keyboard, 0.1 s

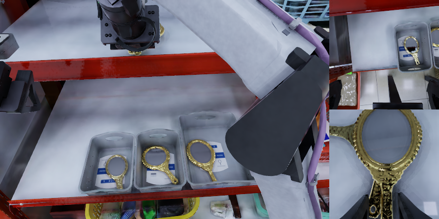R -64 207 445, 0 72 69, 100 -1 0, 30. L -277 242 291, 1 88 48, 100 1 -5, 90. Camera 566, -2 67 74, 100 3 0

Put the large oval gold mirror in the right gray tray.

R> x1
